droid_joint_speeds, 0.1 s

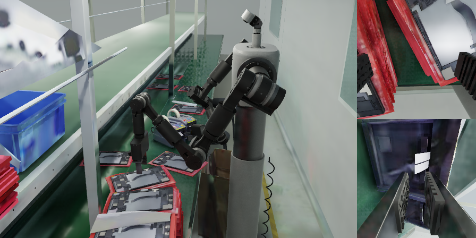R joints -52 100 -23 -79 -17 136 34, 361 -221 95, 79 -58 -18, 15 -11 98, 16. L joints -117 -98 97 -109 4 138 -7, 480 426 207, -3 -1 -100, -1 -100 1, 80. Camera 125 1767 930, 13 -93 -34, -99 -14 0

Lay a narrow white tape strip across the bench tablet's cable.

[0.00, -0.03, 0.00, 0.00, 0.00, -0.02, 0.01, 0.79, 0.00, 0.00, 0.00, 0.00, 0.00, 0.00, 0.00, 0.00]
